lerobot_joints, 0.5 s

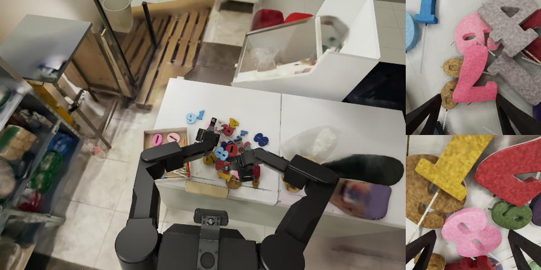R joints -69 36 95 -89 -55 45 63, 395 -157 20, -1 2 -100, 97 25 -1, 92. L joints 63 -9 -88 69 63 53 -58, 577 33 30, 48 8 -87, -16 -97 -17, 71. Camera 6 22 1140, 46 3 -89, 8 -100 1
{"right_j1.pos": -69.4, "right_j2.pos": 36.1, "right_j3.pos": 95.4, "right_j4.pos": -89.3, "right_j5.pos": -54.7, "right_j6.pos": 45.3, "right_j7.pos": 63.3, "right_grip.pos": 92, "left_j1.pos": 63.2, "left_j2.pos": -9.2, "left_j3.pos": -87.5, "left_j4.pos": 69.1, "left_j5.pos": 63.5, "left_j6.pos": 53.4, "left_j7.pos": -57.8, "left_grip.pos": 71}

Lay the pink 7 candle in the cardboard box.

{"right_j1.pos": -68.7, "right_j2.pos": 36.1, "right_j3.pos": 95.7, "right_j4.pos": -88.1, "right_j5.pos": -54.1, "right_j6.pos": 45.5, "right_j7.pos": 62.6, "right_grip.pos": 86, "left_j1.pos": 62.3, "left_j2.pos": -8.4, "left_j3.pos": -87.4, "left_j4.pos": 67.4, "left_j5.pos": 63.5, "left_j6.pos": 52.8, "left_j7.pos": -57.3, "left_grip.pos": 72}
